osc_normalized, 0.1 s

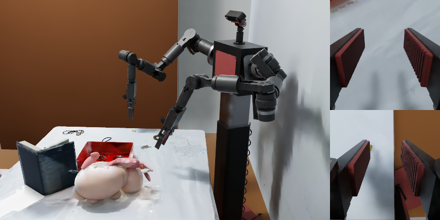R 542 -187 90, 4 -3 -100, -44 -90 1, 35. L 530 319 126, 30 -31 -90, -75 -66 -2, 44. Camera 1024 1738 847, -32 -88 -34, -94 34 0

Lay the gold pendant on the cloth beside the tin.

[0.018, 0.039, -0.031, -0.009, 0.003, -0.027, 0.15, -0.149, 0.054, 0.016, -0.002, 0.006, -0.110, -0.05]
